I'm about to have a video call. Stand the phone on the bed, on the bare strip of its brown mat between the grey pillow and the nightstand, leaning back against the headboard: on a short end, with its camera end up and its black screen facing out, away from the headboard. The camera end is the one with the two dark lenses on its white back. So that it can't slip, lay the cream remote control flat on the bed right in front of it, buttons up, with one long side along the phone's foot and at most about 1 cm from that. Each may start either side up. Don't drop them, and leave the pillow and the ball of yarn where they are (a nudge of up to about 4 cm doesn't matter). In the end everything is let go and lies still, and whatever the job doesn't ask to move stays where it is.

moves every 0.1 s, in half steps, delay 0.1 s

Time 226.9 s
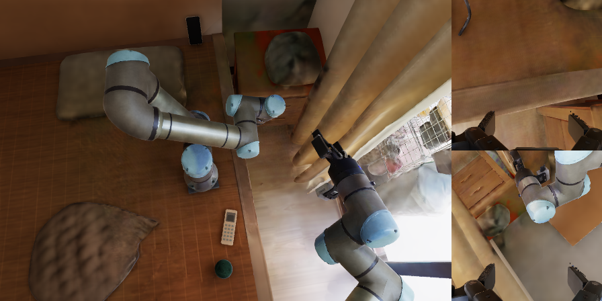C569 R576697332486542589422440516088 L525801387471593523509478597088

L517518341486558514500
L510516339485556513500
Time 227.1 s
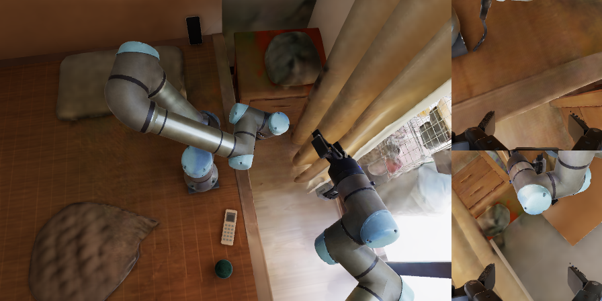C569 R576697332486542589422440516088 L527803369471592525531485594088

L505514339488558513500
L495510339488556510500
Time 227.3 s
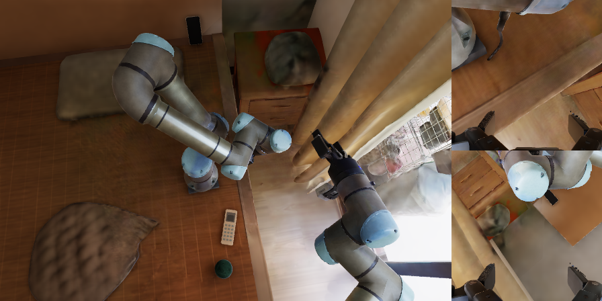C569 R576697332486542589422440516088 L528804358472592526544489589088

L489508339488558510500
L482504340488558508500
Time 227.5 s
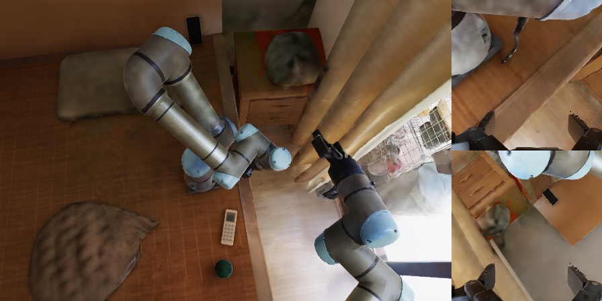C569 R576697332486542589422440516088 L528805344473593527560494580088

L481500338487560506500
L476496339488562502500
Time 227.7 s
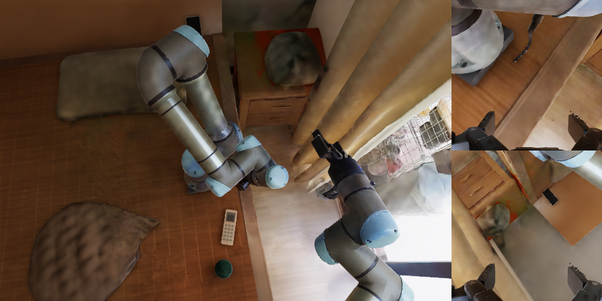C569 R576697332486542589422440516088 L527805329476593528574499568088

L475496340488564502500
L468496341489564499500
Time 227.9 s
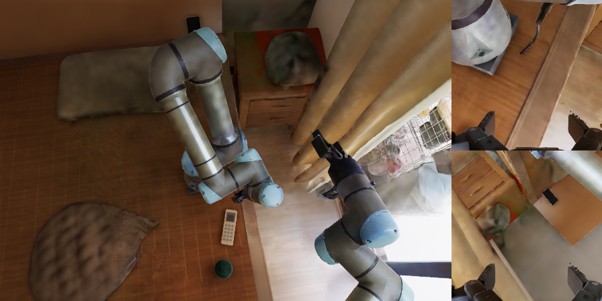C569 R576697332486542589422440516088 L525805315481594528585501552088

L463496342487564498500
L452498344488562495500
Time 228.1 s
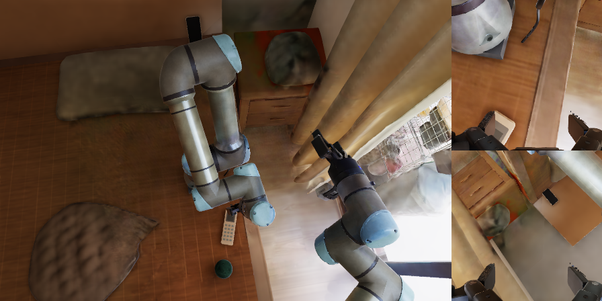C569 R576697332486542589422440516088 L522804300487595528594503534088

L444502348488562495500
L443518370489554496500
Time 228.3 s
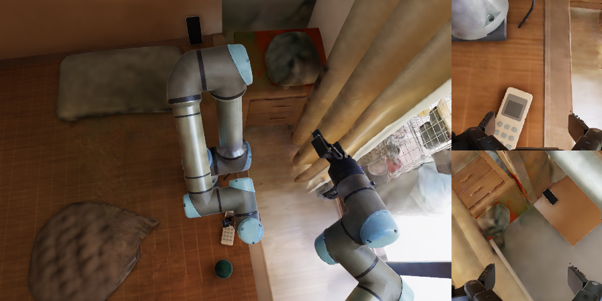C569 R576697332486542589422440516088 L518804286494596526599502515088

L444530393489546496500
L463544444493528498500
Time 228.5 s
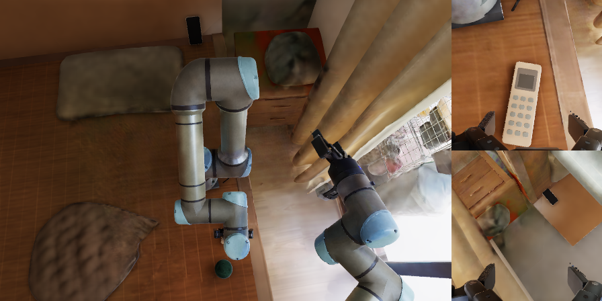C569 R576697332486542589422440516088 L511806272500597522600501495088

L479550478496514498500
L498536504
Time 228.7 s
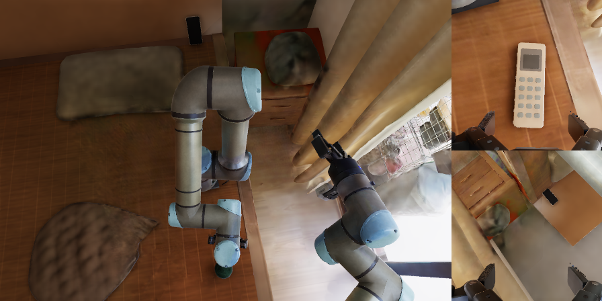C569 R576697332486542589422440516088 L509809269502598521599501489088

L498518501
hold
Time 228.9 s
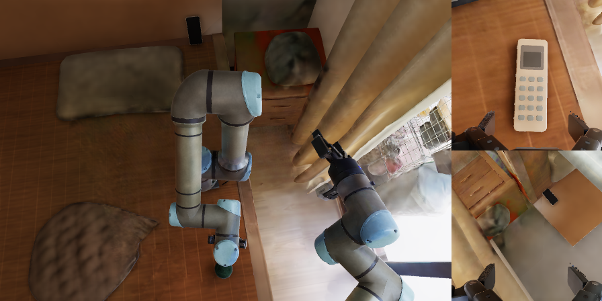C569 R576697332486542589422440516088 L509813269502598520599500488088

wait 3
L500512500502502499500
L499522496
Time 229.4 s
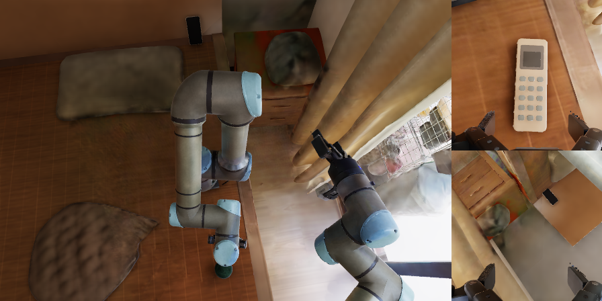C569 R576697332486542589422440516088 L509813269502598520599500488088

L498532491500504500500
L498534491500504500500
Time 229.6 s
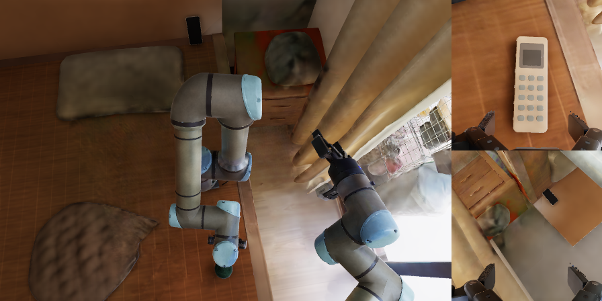C569 R576697332486542589422440516088 L508815269503598521599500488088

L499534498
L500530503
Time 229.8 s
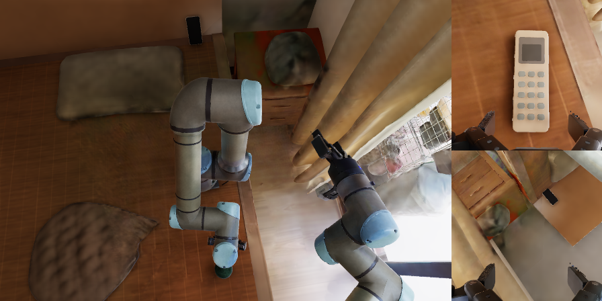C569 R576697332486542589422440516088 L508819268503598521599500486088

L501522504
L501518504
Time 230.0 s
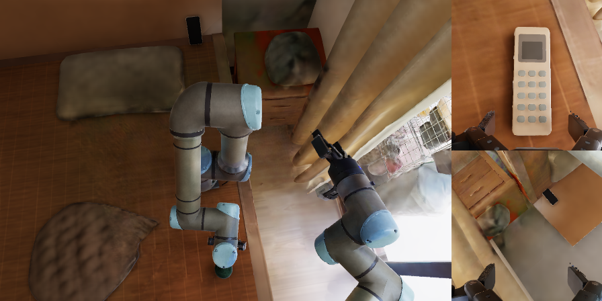C569 R576697332486542589422440516088 L508821268503598521599500486088

L501512504
L500510503
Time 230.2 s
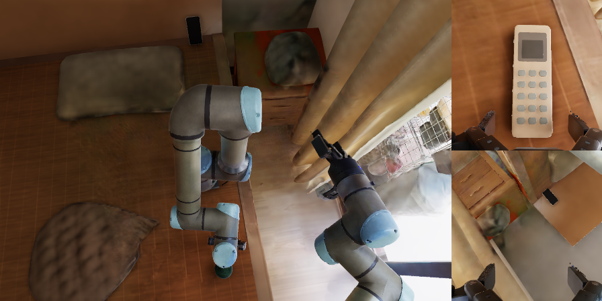C569 R576697332486542589422440516088 L508822269503598521599500486088

L500504500
hold
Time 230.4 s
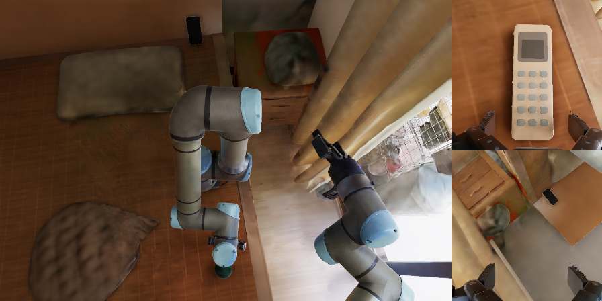C569 R576697332486542589422440516088 L508823269503598521599500486088

hold
hold
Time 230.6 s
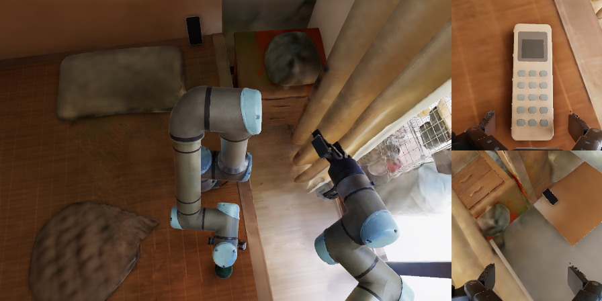C569 R576697332486542589422440516088 L508823269503598521599500486088

L501500502500500500460
L501500502500500500460
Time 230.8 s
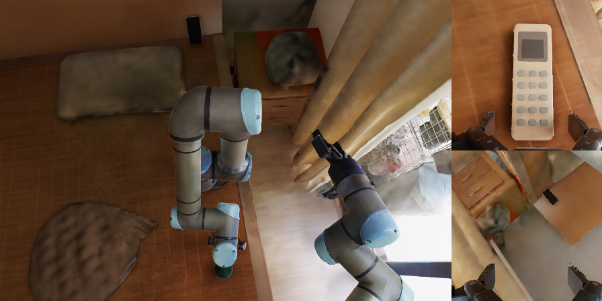C569 R576697332486542589422440516088 L508823269503598521599500486088

L500500500500500500460
L500500500500500500460
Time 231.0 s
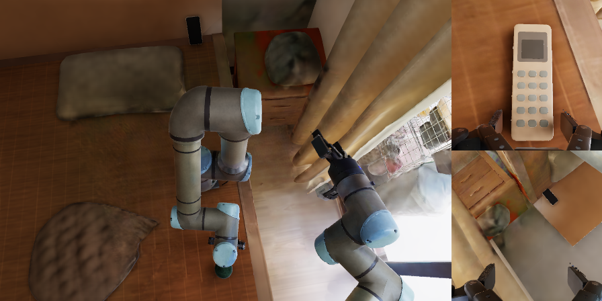C569 R576697332486542589422440516088 L508823269503598521599500486058

L500500500500500500460
L500500500500500500460
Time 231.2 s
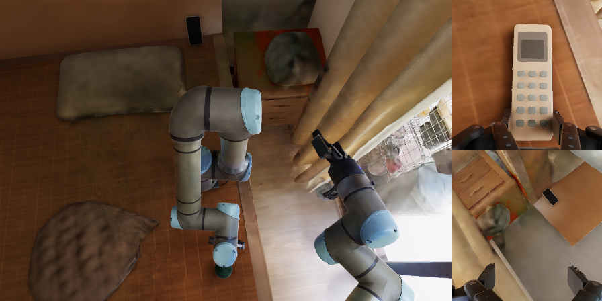C569 R576697332486542589422440516088 L508823269503598521599500486051

L500500500500500500460
L500500500500500500460
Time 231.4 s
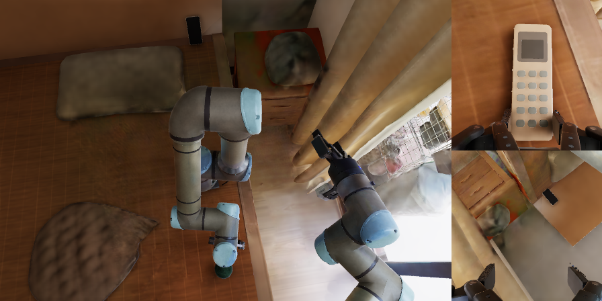C569 R576697332486542589422440516088 L508823269503598521599500486051

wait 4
L500484500
L501466502
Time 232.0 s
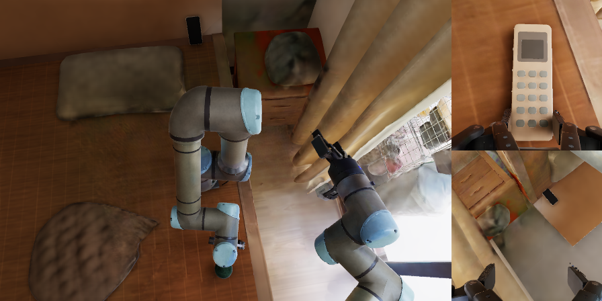C569 R576697332486542589422440516088 L508823269503598521599500486051

L514444520501494504490
L526436540502490506490
